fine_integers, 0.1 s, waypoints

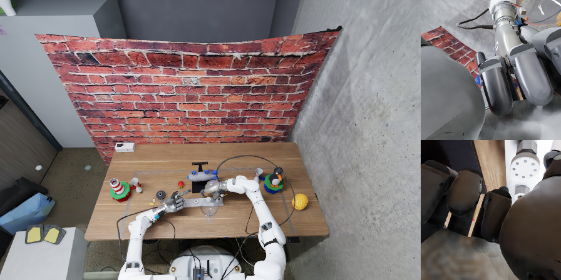R 538 -31 65, 1 1 -100, -64 -77 -1, 54, tips -72 -132 230, -68 -201 231, -30 -140 134, -6 -137 140, 10 -146 127. L 496 113 207, -13 -63 77, 36 -75 -55, 76, tips -70 128 219, -71 219 219, -28 154 120, -7 157 116, 12 162 110. Camera -71 -41 1339, 65 0 -76, -2 -100 -1
53763,-3131,6460,-29445,10613,-137,5408,-7191,-13216,23026,-6801,-20075,23059,-2955,-13955,13388,-604,-13711,13951,975,-14614,12703,49620,11331,20744,3446,9092,-26614,7582,-7032,12765,21939,-7108,21917,21880,-2821,15352,11962,-745,15698,11634,1185,16156,11014

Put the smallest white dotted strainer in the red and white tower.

53563,-3128,5260,-29490,10627,-79,5285,-7196,-13210,23026,-6850,-20221,23055,-2953,-13947,13401,-604,-13711,13950,973,-14620,12696,49601,11308,20671,3449,9072,-26628,7788,-7022,12797,21943,-7085,21868,21889,-2816,15342,11977,-745,15699,11634,1185,16156,11014
